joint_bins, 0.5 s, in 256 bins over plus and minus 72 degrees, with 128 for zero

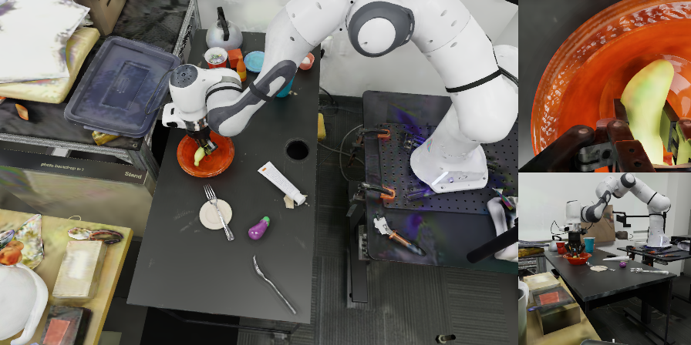R joints -22 54 26 -85 -29 133 -34, 705 -9 32, -1 -1 -100, -74 67 0, 26. Camera 475 586 1064, 4 -45 -89, -100 -8 -1

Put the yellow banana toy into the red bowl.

128 128 128 128 128 127 128 120
